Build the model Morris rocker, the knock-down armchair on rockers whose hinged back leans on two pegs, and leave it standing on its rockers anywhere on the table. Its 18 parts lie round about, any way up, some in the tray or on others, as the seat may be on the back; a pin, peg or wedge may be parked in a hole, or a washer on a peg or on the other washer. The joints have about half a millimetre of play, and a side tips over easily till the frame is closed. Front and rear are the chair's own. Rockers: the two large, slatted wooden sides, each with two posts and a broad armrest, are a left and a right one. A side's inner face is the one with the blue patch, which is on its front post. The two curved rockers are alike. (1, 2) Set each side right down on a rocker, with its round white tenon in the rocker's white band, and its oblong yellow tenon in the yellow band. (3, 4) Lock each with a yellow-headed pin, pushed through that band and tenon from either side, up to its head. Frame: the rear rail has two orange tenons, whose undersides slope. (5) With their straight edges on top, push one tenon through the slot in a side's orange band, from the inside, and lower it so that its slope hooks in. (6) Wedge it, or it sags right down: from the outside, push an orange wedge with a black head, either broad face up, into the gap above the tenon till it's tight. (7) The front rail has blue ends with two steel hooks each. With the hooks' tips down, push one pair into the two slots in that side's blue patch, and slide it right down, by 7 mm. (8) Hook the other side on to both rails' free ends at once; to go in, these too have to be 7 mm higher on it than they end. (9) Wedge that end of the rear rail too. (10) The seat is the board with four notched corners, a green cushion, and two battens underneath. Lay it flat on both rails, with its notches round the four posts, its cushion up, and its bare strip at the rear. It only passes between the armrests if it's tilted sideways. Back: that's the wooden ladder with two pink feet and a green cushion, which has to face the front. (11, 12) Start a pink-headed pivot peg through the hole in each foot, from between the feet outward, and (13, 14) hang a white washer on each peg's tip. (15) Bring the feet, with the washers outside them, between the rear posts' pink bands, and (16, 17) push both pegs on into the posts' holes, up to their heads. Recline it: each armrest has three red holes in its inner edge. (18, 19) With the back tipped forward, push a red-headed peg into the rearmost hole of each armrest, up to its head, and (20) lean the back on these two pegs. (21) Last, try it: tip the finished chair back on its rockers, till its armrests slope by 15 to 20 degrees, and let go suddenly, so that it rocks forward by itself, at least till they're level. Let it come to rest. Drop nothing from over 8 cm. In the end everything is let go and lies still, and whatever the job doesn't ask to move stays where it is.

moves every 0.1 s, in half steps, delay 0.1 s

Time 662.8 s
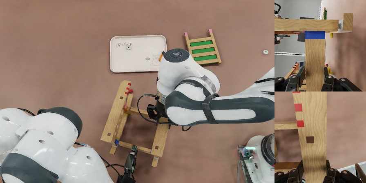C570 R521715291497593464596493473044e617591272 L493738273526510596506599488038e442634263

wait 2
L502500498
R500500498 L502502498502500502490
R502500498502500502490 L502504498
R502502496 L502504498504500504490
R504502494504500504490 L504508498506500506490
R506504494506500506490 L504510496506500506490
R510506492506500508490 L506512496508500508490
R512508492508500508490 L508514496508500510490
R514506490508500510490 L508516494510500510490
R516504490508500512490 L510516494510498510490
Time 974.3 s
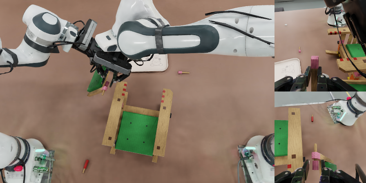C570 R466695329463584460409474531025e594607303 L473702357580555476470501404014e379592288

R520462516
R524456518
R524454520
R522454520
R516468516
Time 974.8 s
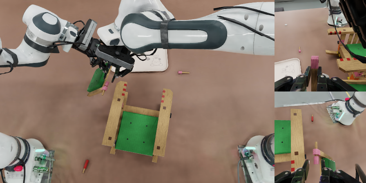C570 R469688332463584461409474531025e596605302 L473702357580555476470501404014e379592288

R508480510
R502490506
R500494504
R498494504
R496494506
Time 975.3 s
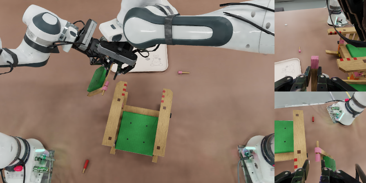C570 R471686333463584461408474531025e598604301 L473702357580555476470501404014e379592288

R494496506
R492500504
R490504500
R490506498
R492506498
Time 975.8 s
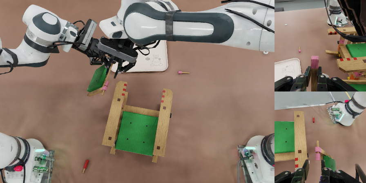C570 R471685333463584459408475531025e598605302 L473702357580555476470501404014e379592288

R496504500
hold
hold
hold
hold
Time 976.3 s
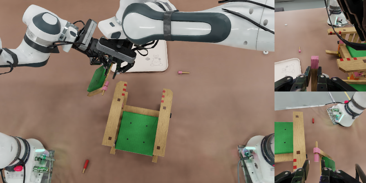C570 R470686334463583459408475531025e598605302 L473702357580555476470501404014e379592288

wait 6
R526500504502506496500
R548500508500512492500
R576502514496524484500
R600506517494534478500
R602510515492544474500
R596514513490548472500
R582518511490552472500
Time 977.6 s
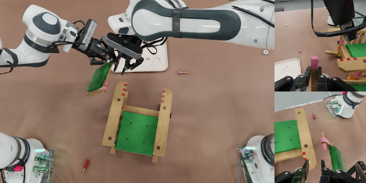C570 R481687339465586462413486547025e602602300 L473702357580555476470501404014e379592288

R570520512488552474500
R560524514490554474500
R554526518490554474500
R550528520492556474500
R548528522494556474500
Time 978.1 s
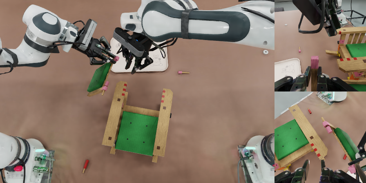C570 R490691341468588464431504572025e605599297 L473702357580555476470501404014e379592288

R548528522496554474500
R548528522498554474500
R546528522498554474518
R546528522498554474518
R544528520498554474518
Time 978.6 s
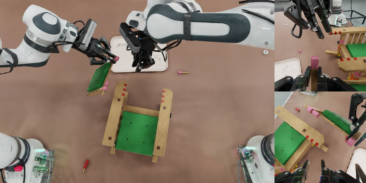C570 R496696346471590468459518589037e606599297 L473702357580555476470501404014e379592288

R542528520498554474506
R540528518500554476500
R540528518500554476500
R540528518500554476500
R542526518500556476500
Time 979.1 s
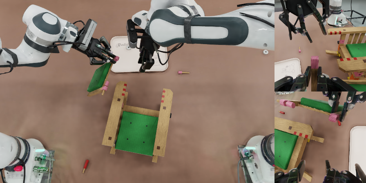C570 R501702350474593472493527596043e606599297 L473702357580555476470501404014e379592288

R540526518500556476500
R540526518500556478500
R538526518500554478500
R538528518502554478500
R538528518502554478500
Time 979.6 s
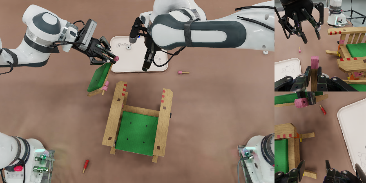C570 R506707353478595476528530591043e606599297 L473702357580555476470501404014e379592288

R536530516502556478500
R536530516502556480500
R534530516502556480500
R534530516502556480500
R534532516502556480500
